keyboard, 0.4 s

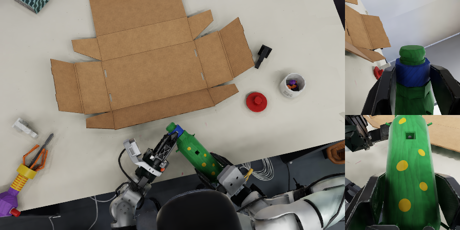R 82 854 119, -68 28 68, 71 0 71, 50. L 3 824 186, 58 -21 79, 12 -93 -34, 33. Camera 933, 0 96 27, 100 0 0

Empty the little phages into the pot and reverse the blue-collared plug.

R> a1 f1 s1 x42 L> d2 f1 s2 q1 x33
